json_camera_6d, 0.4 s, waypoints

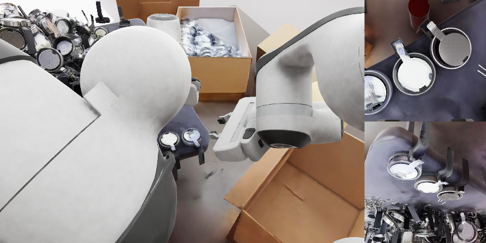R 98 16 640, -71 6 70, -48 69 -55, 44. L -53 -44 746, -3 70 71, -98 -15 10, 36. Camera 696, -1 -62 -78
{"right": {"position": [0.098, 0.016, 0.640], "rotation": [0.509, 0.726, 0.462, -0.481, 0.685, -0.547], "gripper": 0.044}, "left": {"position": [-0.053, -0.044, 0.746], "rotation": [-0.177, 0.695, -0.697, -0.984, -0.147, 0.103], "gripper": 0.036}}

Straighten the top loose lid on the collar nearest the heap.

{"right": {"position": [0.098, 0.016, 0.640], "rotation": [0.509, 0.726, 0.462, -0.481, 0.685, -0.547], "gripper": 0.045}, "left": {"position": [-0.059, -0.019, 0.724], "rotation": [-0.534, 0.596, -0.600, -0.844, -0.410, 0.345], "gripper": 0.030}}
